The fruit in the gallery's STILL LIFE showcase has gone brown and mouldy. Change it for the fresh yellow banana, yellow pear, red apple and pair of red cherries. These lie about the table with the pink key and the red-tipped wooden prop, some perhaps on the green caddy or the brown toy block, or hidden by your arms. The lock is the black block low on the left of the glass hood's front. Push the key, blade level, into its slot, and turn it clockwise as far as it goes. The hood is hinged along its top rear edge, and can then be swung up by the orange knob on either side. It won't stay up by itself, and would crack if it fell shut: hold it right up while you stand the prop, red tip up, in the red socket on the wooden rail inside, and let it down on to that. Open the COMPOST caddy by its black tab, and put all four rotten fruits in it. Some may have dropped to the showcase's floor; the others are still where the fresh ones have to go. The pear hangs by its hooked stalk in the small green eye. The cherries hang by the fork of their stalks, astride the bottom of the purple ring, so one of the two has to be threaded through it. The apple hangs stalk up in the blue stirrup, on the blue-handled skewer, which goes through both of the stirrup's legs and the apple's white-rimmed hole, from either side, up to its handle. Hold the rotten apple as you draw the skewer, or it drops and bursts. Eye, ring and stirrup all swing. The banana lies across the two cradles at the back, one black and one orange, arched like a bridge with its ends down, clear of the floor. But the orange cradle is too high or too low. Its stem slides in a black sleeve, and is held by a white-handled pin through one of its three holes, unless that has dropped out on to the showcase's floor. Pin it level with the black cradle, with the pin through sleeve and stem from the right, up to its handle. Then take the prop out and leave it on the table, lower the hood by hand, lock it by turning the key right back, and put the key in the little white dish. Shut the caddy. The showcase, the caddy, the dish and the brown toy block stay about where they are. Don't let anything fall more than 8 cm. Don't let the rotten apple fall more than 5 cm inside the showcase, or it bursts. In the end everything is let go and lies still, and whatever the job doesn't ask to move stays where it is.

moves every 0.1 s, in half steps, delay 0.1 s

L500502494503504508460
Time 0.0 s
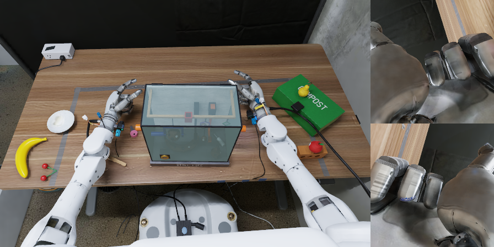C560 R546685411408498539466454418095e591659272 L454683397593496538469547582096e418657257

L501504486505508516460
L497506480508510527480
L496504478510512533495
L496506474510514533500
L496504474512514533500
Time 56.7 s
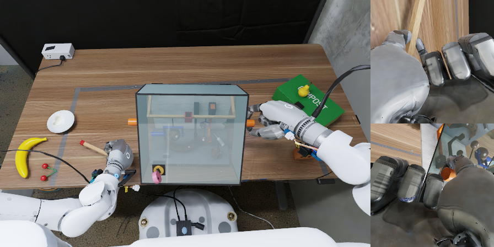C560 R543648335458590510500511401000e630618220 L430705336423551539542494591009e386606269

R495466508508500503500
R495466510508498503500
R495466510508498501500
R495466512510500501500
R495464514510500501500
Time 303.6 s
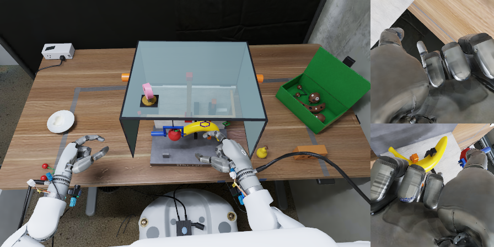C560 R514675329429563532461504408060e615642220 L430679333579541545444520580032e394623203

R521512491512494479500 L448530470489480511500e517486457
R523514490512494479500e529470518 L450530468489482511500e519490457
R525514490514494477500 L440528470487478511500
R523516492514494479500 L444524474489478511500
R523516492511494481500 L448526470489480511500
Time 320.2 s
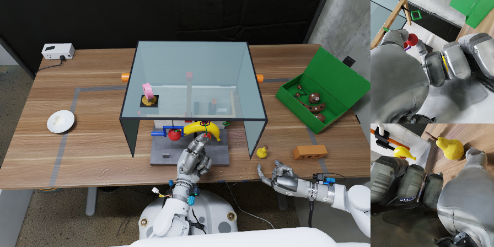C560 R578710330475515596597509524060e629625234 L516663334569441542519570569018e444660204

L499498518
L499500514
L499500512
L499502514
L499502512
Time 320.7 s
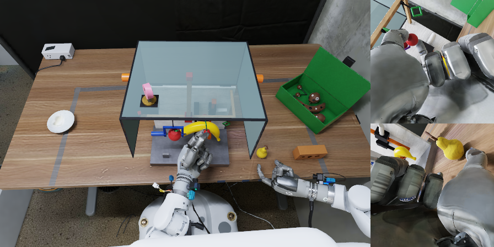C560 R578710330475515596597509524060e629625234 L516663338569441542519570569018e444661206

L499500508
hold
hold
hold
L500510506
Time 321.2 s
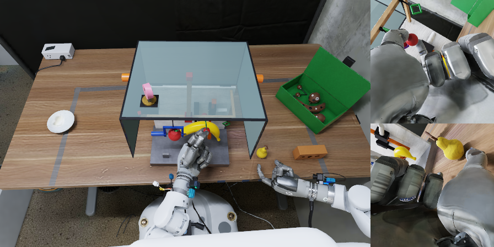C560 R578710330475515596597509524060e629625234 L516663339569441542519570569018e444661207

L501520510498502498490
L499518508494502498490
L500510504492500499490
L500504500492500499490
L500504496492502499490
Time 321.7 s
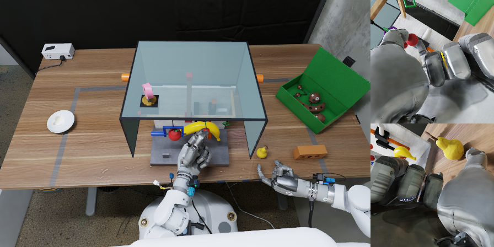C560 R578710330475515596597509524060e629625234 L517666341568442544520573566018e445662208

L500504494492502499490
L498504494490502499490
L498506496490502499490
L498506496492500499490
L498506494492500499490
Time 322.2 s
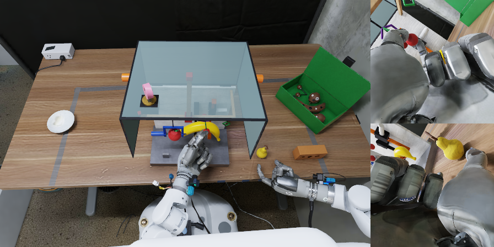C560 R578710330475515596597509524060e629625234 L516667340568445548521578559018e443661207

L500506494490502499490
L500504496490502499490
L498504496492502499490
L498504494492502499490
L498506494492502501490
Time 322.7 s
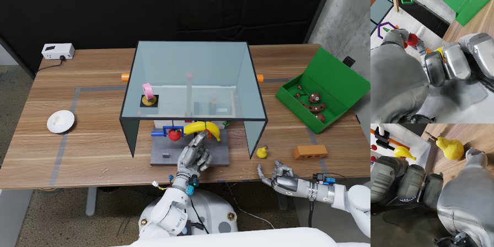C560 R578710330475515596597509524060e629625234 L516668340569448551523582552018e442661206

L500506494492502499490
L498508496490500499490
L498512494492500499490
L501512490492502499490
L501512490494502500490
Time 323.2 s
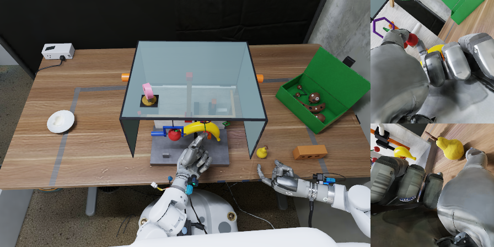C560 R578710330475515596597509524060e629625234 L517670339569452554524586546018e442660205

L498506494
L498504496
hold
hold
hold
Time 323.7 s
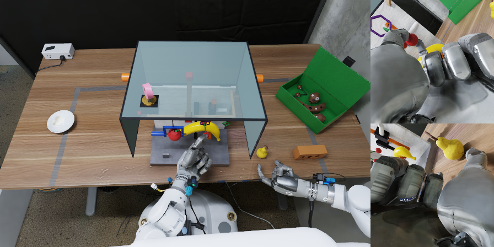C560 R578710330475515596597509524060e629625234 L516671339569452554524586545018e441660205

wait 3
L500500500500500500516
L500500500500500500516
L500500500500500500513
hold
hold
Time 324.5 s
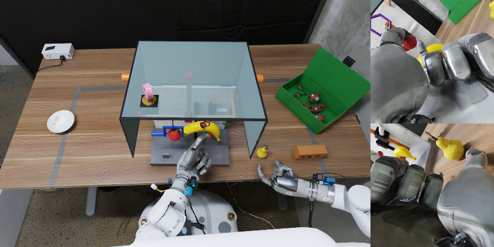C560 R578710330475515596597509524060e629626234 L516671338569452554524586545029e441660204

hold
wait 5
R499502508502494498500 L486502493
R501504516502488498500 L471504486
R498504530502488498500 L465506482
R495502542504490498500 L467508478
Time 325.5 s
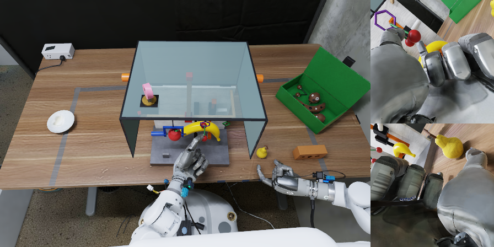C560 R578711331469515594595508531060e628628237 L512671337569452555524586545029e438658202

R491500543502494500500e497512546 L467508478
R489500545e499504546 L465510478
R487502537 L468494474499500492500
R487502535 L470480470499498484500
R492500522 L470466464502498478500
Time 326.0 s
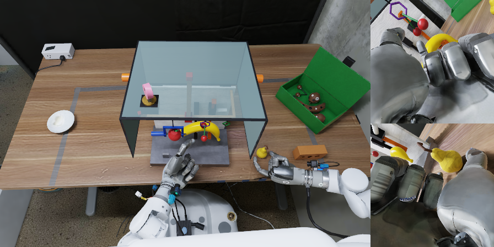C560 R575712341466514593594508533060e627631245 L503669332565448555529584546029e432653196

R497500510 L471466462502498476500
Re507488517 L472472466499498480500
Re507486517 L487490479499500490500
L489490483499500492500
L487484485499500490500
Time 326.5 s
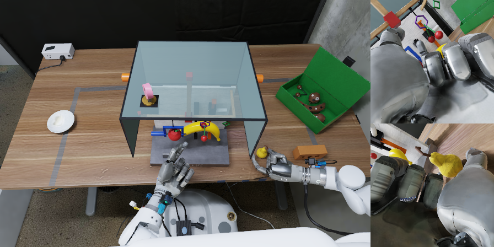C560 R575712342466514593594508533060e627631247 L497662326556438555541578547029e429647190

L487482485501500490500
L491488485501500492500
L491492487500500494500
L493492489500500494500
Re505490512 L493492491498498494500
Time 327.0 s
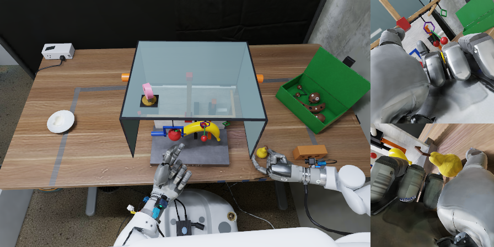C560 R575712342466514593594508533060e627630248 L494658323551433554546574548029e428645187

Re505490512 L493492491498498494500
L493490491500500494500
L496494496
hold
hold
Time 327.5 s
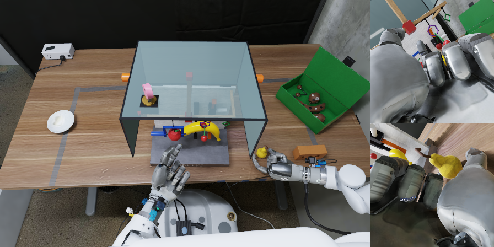C560 R575712342466514593594508533059e628629249 L493657321548431555549573548029e428643185

hold
hold
hold
hold
R500500500502500500460
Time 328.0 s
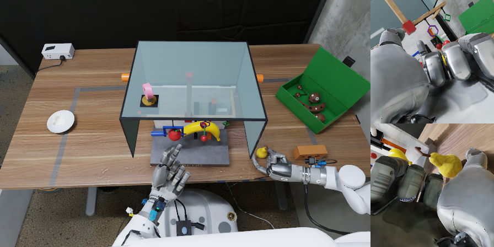C560 R575712342466514593594508533059e628629249 L493657321548431555549573548029e428643185

R500500500502500500460
R500500500500500500467
R498500500500500500467
R498500500500500500467
hold
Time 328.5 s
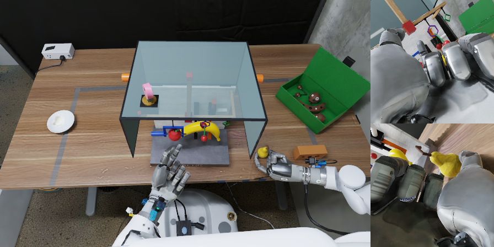C560 R575712342466514593594507533037e628628249 L493657321548431555549573548029e428643185

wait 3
R500480500
R500458500
R496448500
R490452495
R463454489498504498490
R435454483498508498490
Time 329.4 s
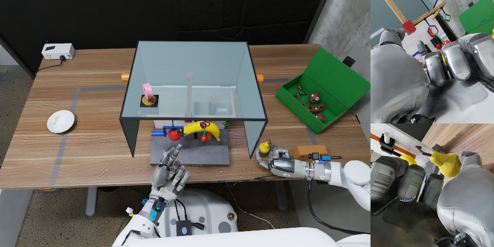C560 R573700344469513594595507530037e632617249 L493657321548431555549573548029e428643185

R416450468496506498490e509430487
R417448460494508496490
R415438456492512495490e507476406
R405424451492516493490e506490382
R413406454496518494490e502492388
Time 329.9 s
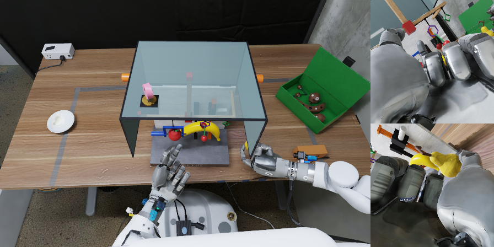C560 R555689339476517596597504523037e634606245 L493657321548431555549573548029e428643185

R424408463498516496490
R427424485498514494490
R421428504498516494490
R447452508500508496490
R474476502e499508508
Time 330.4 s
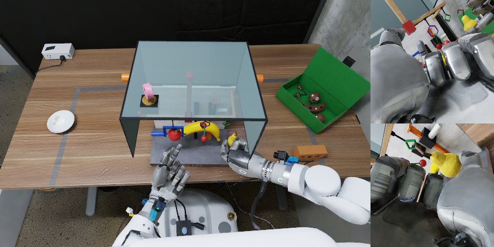C560 R538671334493521598600498508037e635604234 L493657321548431555549573548029e428643185

Re498510494
R500496502
hold
hold
hold
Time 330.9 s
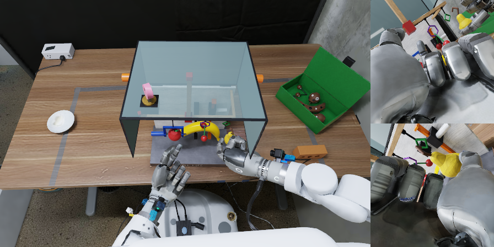C560 R536670335493520598600497508037e635606236 L493657321548431555549573548029e428643185

R495500508
R491502515502500502490
R491504519
R493506520e497520516
R493504518e495524510
R493500520
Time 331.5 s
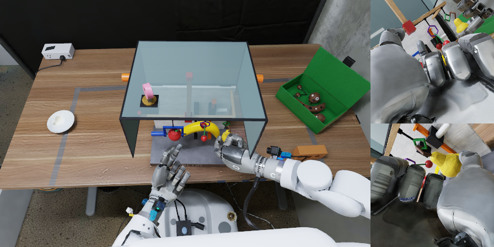C560 R534671338492520598600498508037e635607240 L493657321548431555549573548029e428643185

R493500520
R495508516e497520508
R497508512e494530498
R497506514
R497502510
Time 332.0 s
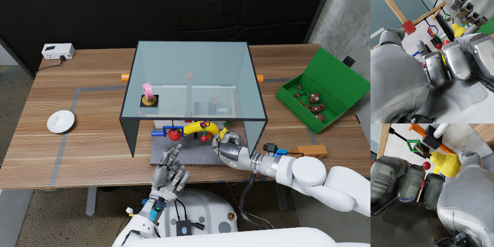C560 R533673341492520598600498508037e634611241 L493657321548431555549573548029e428643185

R502506502e493530481
R502506498e490538469
R502504500
R502504500
R502504498e497508492
